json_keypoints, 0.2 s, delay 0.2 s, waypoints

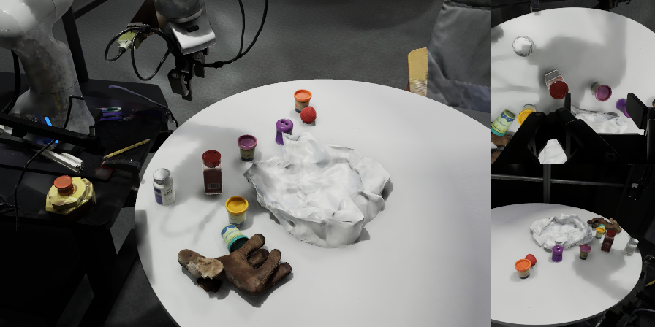R 366 -37 277, -2 23 -97, 11 97 23, 66. Camera 701 -905 906, -18 71 -68, 97 25 0
{"arm": {"points": [369.3, -64.9, 393.8, 361.8, -79.1, 267.4, 370.9, 4.3, 286.8]}}

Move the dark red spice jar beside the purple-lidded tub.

{"arm": {"points": [400.7, -72.8, 339.8, 386.0, -100.7, 216.2, 413.8, -19.1, 224.8]}}
